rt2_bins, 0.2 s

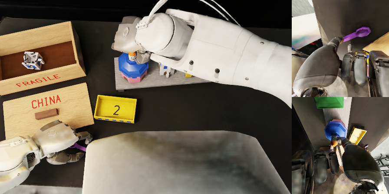R 494 96 159, 20 -6 -98, -62 -78 -8, 19, tips -51 -77 198, -49 -104 198, -28 -75 100, -8 -78 93, 10 -86 82. L 229 234 29, -11 -33 -94, 95 -32 0, 25, tips -46 79 194, -45 114 195, -26 77 97, -6 79 93, 13 86 84. Camera 175 37 783, 30 2 -96, 6 -100 0

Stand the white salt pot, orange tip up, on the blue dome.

0 127 128 128 128 128 128 154 125 134 130 126 123 130 128 128 128 128 128 128 128 128 128 128 131 126 130 130 128 190 128 128 128 128 128 128 128 128 128 128 128 128 128 128 128
